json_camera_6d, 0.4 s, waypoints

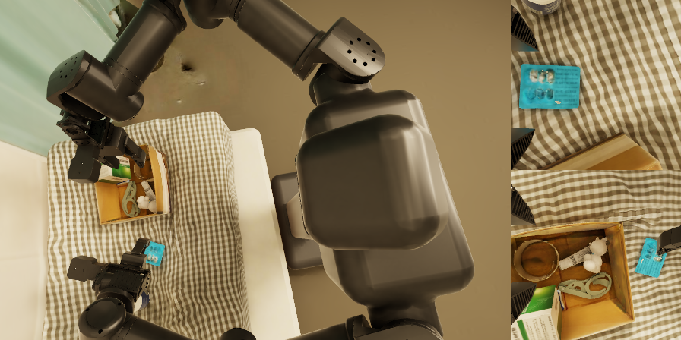R -344 -17 754, 4 43 90, -100 2 3, 61. L -339 261 824, -18 5 98, 24 -97 9, 81. Camera 953, 0 -22 -97
{"right": {"position": [-0.344, -0.017, 0.754], "rotation": [0.009, 0.902, -0.432, -0.999, 0.024, 0.029], "gripper": 0.061}, "left": {"position": [-0.339, 0.261, 0.824], "rotation": [-0.955, -0.248, -0.164, 0.235, -0.967, 0.094], "gripper": 0.081}}

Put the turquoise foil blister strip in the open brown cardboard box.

{"right": {"position": [-0.329, -0.047, 0.759], "rotation": [-0.224, 0.842, -0.490, -0.972, -0.227, 0.055], "gripper": 0.061}, "left": {"position": [-0.341, 0.266, 0.853], "rotation": [-0.960, -0.243, -0.138, 0.232, -0.968, 0.092], "gripper": 0.081}}
